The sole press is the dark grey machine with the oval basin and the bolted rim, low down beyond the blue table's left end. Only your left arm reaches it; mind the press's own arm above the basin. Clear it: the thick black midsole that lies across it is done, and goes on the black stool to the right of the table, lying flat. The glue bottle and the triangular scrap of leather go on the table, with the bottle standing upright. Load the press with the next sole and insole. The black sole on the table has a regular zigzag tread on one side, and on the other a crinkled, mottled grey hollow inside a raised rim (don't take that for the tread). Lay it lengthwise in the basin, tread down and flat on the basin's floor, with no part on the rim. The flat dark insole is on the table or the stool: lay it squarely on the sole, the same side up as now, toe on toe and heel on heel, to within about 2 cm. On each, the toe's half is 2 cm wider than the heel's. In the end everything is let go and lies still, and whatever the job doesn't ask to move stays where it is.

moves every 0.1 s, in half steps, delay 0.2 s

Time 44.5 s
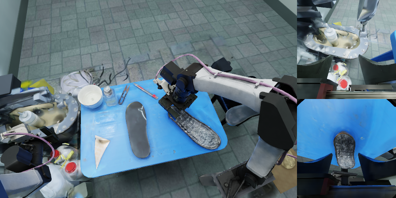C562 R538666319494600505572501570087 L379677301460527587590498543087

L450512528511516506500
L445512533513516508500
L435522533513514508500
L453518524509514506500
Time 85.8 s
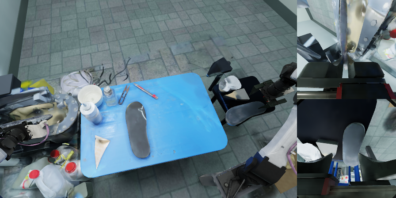C562 R656700351507600507531505405086 L358675307481570568521571433010

R501534470488502500500 L515524509498506500491
R501534470488502500500 L515524509496506499491
R501534470488502500500 L515524507496506497491
R501534470488502500500 L513524506496506497491
R501534472488502500500 L513524506498506498491
R501528474490502500500 L515524507498508498491
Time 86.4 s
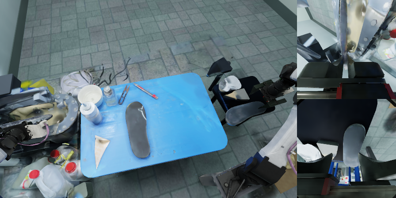C562 R656701351507600507531504405086 L358675307481571568522571433010

R499518482492502499500 L515524507496508497491
R498510487 L517524509496508497491
R498510487 L517524509498508500491
R496510487 L516522511498508500491
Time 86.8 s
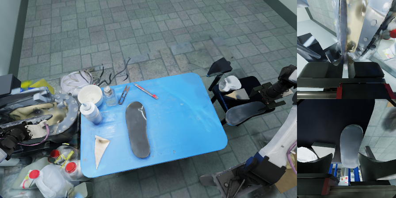C562 R657703349507600504530502405086 L358675307481571568522571433010

R496510489 L517524509498508500491
R496510489 L515524509498508498491
R496510489 L515524507496508497491
R496508489 L515524509496508497491
R496508489 L517524509498508500491
R496508489 L516522511498508500491
R496508489 L517524509498508500491
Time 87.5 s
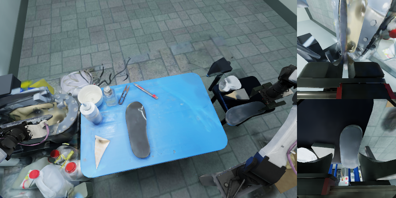C562 R657703349508600504530501404086 L358675307481571568522571433010

R496508489 L515524507498508498491
R497506493 L515526507496508497491
R499504496 L517524509496508497491
R498504498 L517524509498508500491
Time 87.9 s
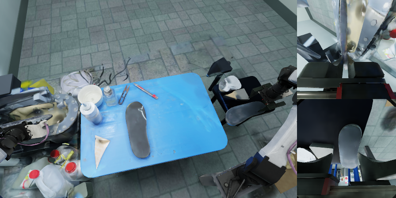C562 R657704348508600502529500404086 L358675307481571568522571433010

R498504498 L517524509498508500491
L517524509498508500491
L517526507496508497491
L515526507496508497491
R499504494 L511542526496506499491
R500504488 L508562546496506499491
R503504484 L502578557494504499491
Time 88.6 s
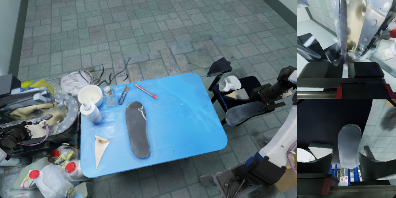C562 R656704348508600502529500404086 L358675308481570568521571433010

R507500485 L509582565492506499491
R509494494 L508576567494506499491
R506488499 L506572566494504501491
R505486505 L505574564494504501491
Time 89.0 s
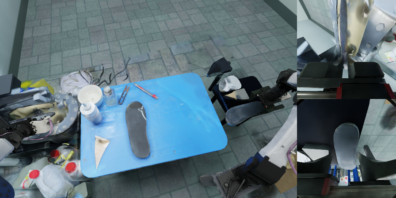C562 R656707345507600501528499404086 L355684315481572567522570432010

R505486505 L506576558492502499491
R505484505 L513564539492504499491
R505484505 L514556535494504499491
R507484507 L512550533496504499491
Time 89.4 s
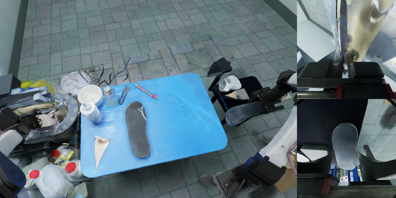C562 R656707344507600500528498404086 L353693325480573566522569431010

R507484507 L512548535
R507484507504496499500 L518546524494506499491
R507484507504496499500 L523548520494506499491
R507484507504496499500 L521546520494506499491
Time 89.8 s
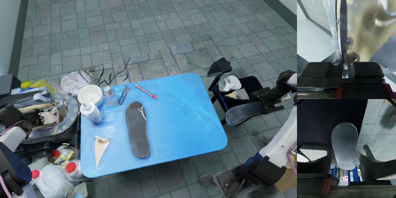C562 R656707344506600500528498404086 L351696329479572566522569431010

R507484507 L518544522494506499491
R507484507 L521544520494506499491
R506484509 L521544520496506499491
R506484509 L521544518496506499491
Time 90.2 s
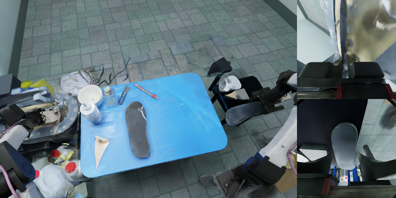C562 R656707344506600500529498404086 L351698331479573565522569431010

R504484509 L521544516494506499491
R504484511 L522542512494508497491
R504484511 L521538508496506499491
R504484511 L519534506496506499516
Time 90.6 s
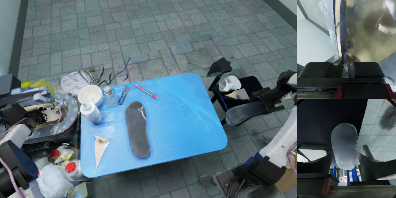C562 R656707344506600500529498404086 L351700333479573565522569431010

R504484511 L520536504496506499516
R504484511 L520536504496506499512
R504484511 L522538502494506497500
R504486509 L522538502494506497500
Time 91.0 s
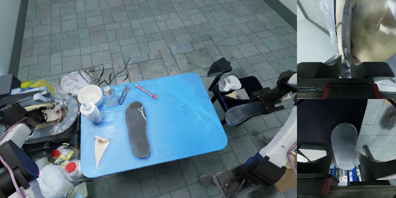C562 R656707344506600500530498404086 L350699334478572565522569431025

R504486509 L522538502494506497500
R504486509 L524540500494506497500
R504486509 L524542500494506497500
R506486509 L524542500494506497500
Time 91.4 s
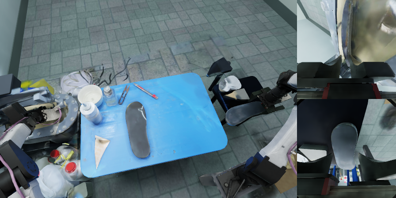C562 R656707344506600500530499405086 L350699334478572566522569431025

R504486509 L524542500494506497500
R505490507 L524542500494506497500
R503494505 L524542500494506497500
R503494505 L524542500494506497500
R503494505 L524542500492506497500
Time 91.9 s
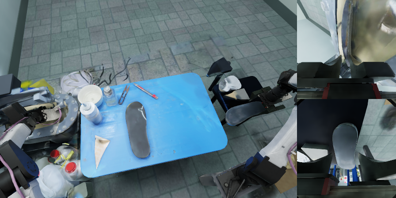C562 R656706344507600501530499405086 L350699334478572566522569431025

R503494505 L523536498492506497500
R503494505 L516522501496506497500
R503494505 L511506504
R503494505 L509504504
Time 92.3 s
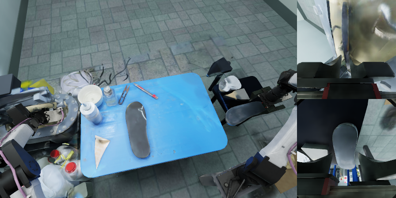C562 R656706344506600501530499405086 L352703333479574564522568430025

R503496505 L509504504
R502496502 L509504504
L509504504
L509504504
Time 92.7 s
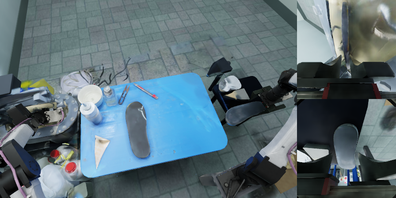C562 R657705345507600502530500405086 L352704333479574564522568430025

L509504504
L509504504
L508504503
L508504503
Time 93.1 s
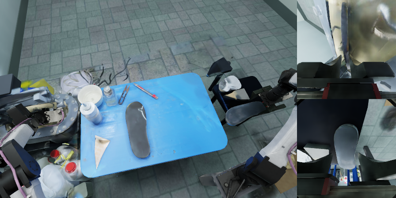C562 R657705345507600502530500405086 L352704334480574565521568429025

L506502503
L502502500
L502502500
hold
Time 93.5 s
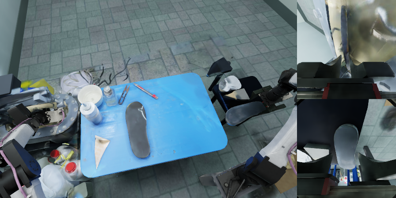C562 R657705345507600502530500405086 L353704334481574565521567429025

R499504496 L504500489
R496506491498502500500 L508498477
R494510489498504502500 L512498466
R491516484496504501500 L509482463
R491526484495504503500 L497448469505498505500
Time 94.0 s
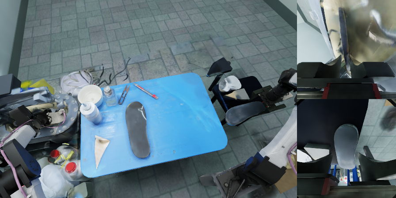C562 R657705345507600502530500405086 L356710331483576563521565427025

R491534484 L497446461
R490538486 L498432453
R489544484495504503500 L497422449
R485548479493504505500 L491418450504496503500
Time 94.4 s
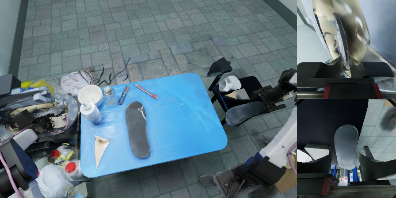C562 R657705346508600503530501404086 L359708327484575564520566428024

R484548477491504504500 L482426466505494505500
R480550474491504506500 L481428472507494505500
R481554472491504506500 L485432473505494505500
R479556472489504506500 L487434471505496505500
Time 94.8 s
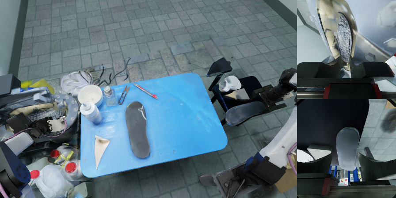C562 R658705347509599505530502404086 L361702321484576563520565427024

R479556470488504508500 L482432474505496505500
R479558470488504508500 L482436476505496505500
R479558470488504508500 L482440476505494505500
R479560470488504508500 L486444475505494505500
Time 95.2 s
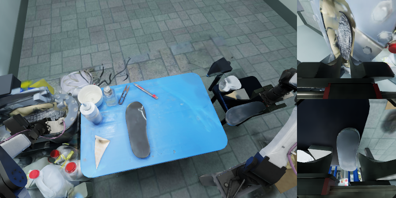C562 R659705347510599506530503404086 L362698319484576563520565427024

R479562470488504508500 L486446475505494505500
R477562469488504508500 L484446479505494505500
R477560469488504508500 L481448482505494505500
R477558467488504508500 L480450486505494505500
